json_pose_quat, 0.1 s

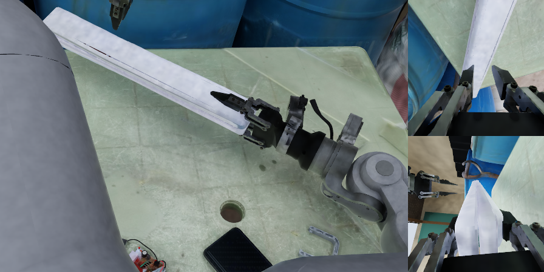R 528 35 117, 58 81 -2, 17 -14 -97, 46. L 642 201 199, 7 16 -99, -93 37 0, 29. Camera 0 197 700, 60 -18 -78, -11 -98 14
{"right": {"position": [0.528, 0.035, 0.117], "rotation": [0.639, -0.699, 0.141, -0.288], "gripper": 0.046}, "left": {"position": [0.642, 0.201, 0.199], "rotation": [0.071, -0.557, 0.826, 0.046], "gripper": 0.029}}

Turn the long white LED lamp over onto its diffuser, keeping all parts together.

{"right": {"position": [0.527, 0.036, 0.118], "rotation": [0.659, -0.686, 0.188, -0.245], "gripper": 0.001}, "left": {"position": [0.648, 0.209, 0.198], "rotation": [0.073, -0.564, 0.821, 0.050], "gripper": 0.024}}
